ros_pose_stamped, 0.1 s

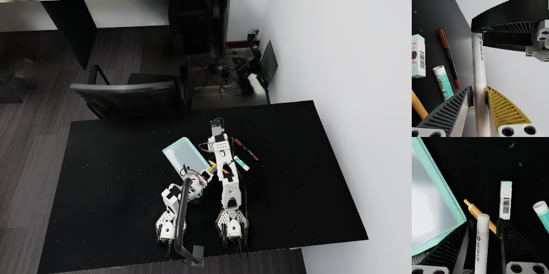R 254 -76 110, 21 4 -98, 14 -99 -1, 21. L 185 -65 109, 72 -70 -6, -11 -19 97, 11. Camera -181 -29 976, 50 0 -87, -3 -100 -2
right_pose: {position: {x: 0.2535, y: -0.0755, z: 0.1100}, orientation: {x: -0.992, y: -0.068, z: -0.106, w: 0.011}}
right_gripper: {position: 0.0213}
left_pose: {position: {x: 0.1850, y: -0.0653, z: 0.1094}, orientation: {x: 0.697, y: 0.208, z: 0.335, w: 0.600}}
left_gripper: {position: 0.0106}

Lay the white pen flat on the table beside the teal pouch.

right_pose: {position: {x: 0.2535, y: -0.0728, z: 0.1176}, orientation: {x: -0.991, y: -0.068, z: -0.117, w: 0.012}}
right_gripper: {position: 0.0253}
left_pose: {position: {x: 0.1860, y: -0.0593, z: 0.1044}, orientation: {x: 0.694, y: 0.207, z: 0.336, w: 0.602}}
left_gripper: {position: 0.0000}
